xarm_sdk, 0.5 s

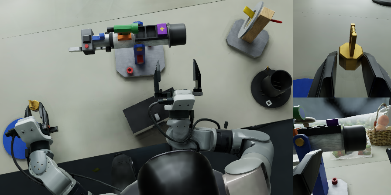R 299 -79 165, 97 -16 20, -15 -99 -8, 83. L 291 305 61, 96 7 -26, 8 -100 2, 28. Camera 77 42 933, 20 -4 -98, -21 -98 0
right.set_servo_cartesian([299.3, -78.6, 165.0, -21.5, -77.9, -167.7])
right.set_gripper_position(844)
left.set_servo_cartesian([290.6, 305.1, 60.7, 174.6, -74.9, 9.7])
left.set_gripper_position(285)

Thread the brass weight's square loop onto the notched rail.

right.set_servo_cartesian([237.2, -207.3, 116.1, -81.5, -81.5, -120.8])
right.set_gripper_position(850)
left.set_servo_cartesian([391.7, 209.3, 86.2, 176.3, -75.1, -2.4])
left.set_gripper_position(0)
